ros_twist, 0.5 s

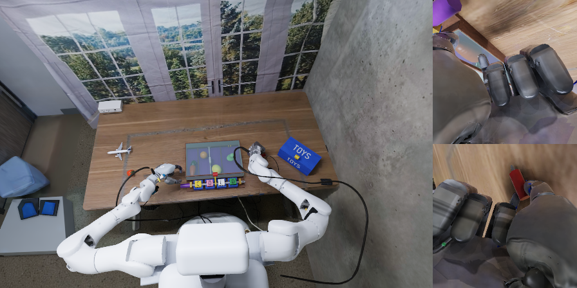R 582 -281 22, 15 -65 -74, -97 -24 0, 13, tips -40 -156 238, -39 -176 238, -15 -141 140, 8 -146 132, 23 -149 128. L 425 192 74, 3 -35 -94, 100 8 0, 39, tips -64 137 233, -64 185 233, -27 144 136, -6 144 133, 13 147 129. Camera -112 -8 1353, 51 0 -86, 0 -100 0

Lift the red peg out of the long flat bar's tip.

right_twist: {linear: {x: -0.001, y: -0.001, z: -0.017}, angular: {x: 0.00, y: 0.00, z: 0.00}}
right_gripper: {position: 0.000}
right_thumb: {thumb_x: 0.000, thumb_y: 0.000, thumb_z: 0.000}
right_index: {index_x: 0.000, index_y: 0.000, index_z: 0.000}
right_middle: {middle_x: 0.000, middle_y: 0.000, middle_z: 0.000}
right_ring: {ring_x: 0.000, ring_y: 0.000, ring_z: 0.000}
right_little: {little_x: 0.000, little_y: 0.000, little_z: 0.000}
left_twist: {linear: {x: 0.000, y: 0.000, z: 0.000}, angular: {x: 0.00, y: 0.00, z: 0.00}}
left_gripper: {position: 0.038}
left_thumb: {thumb_x: 0.000, thumb_y: 0.000, thumb_z: 0.000}
left_index: {index_x: 0.000, index_y: 0.000, index_z: 0.000}
left_middle: {middle_x: 0.000, middle_y: 0.000, middle_z: 0.000}
left_ring: {ring_x: 0.000, ring_y: 0.000, ring_z: 0.000}
left_little: {little_x: 0.000, little_y: 0.000, little_z: 0.000}
